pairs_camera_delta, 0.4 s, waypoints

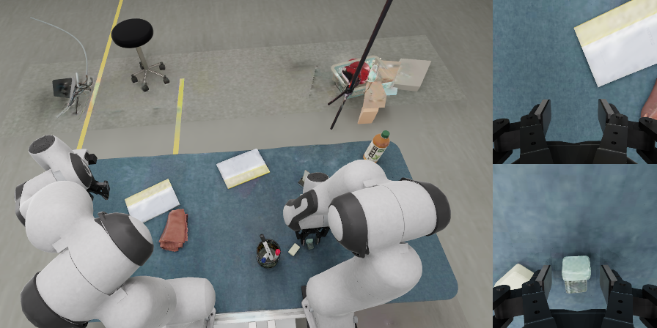R 253 305 1173, 5 80 60, 100 -9 3, 46. L -535 117 1063, 3 52 85, 99 -10 3, 45. Camera 1192, -2 -52 -85

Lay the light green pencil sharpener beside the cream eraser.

R: position x=+0 y=-2 z=-1 rotation rx=+0.3 ry=+0.0 rz=+0.0 grip=-1 | L: position x=+0 y=+0 z=+0 grip=+1
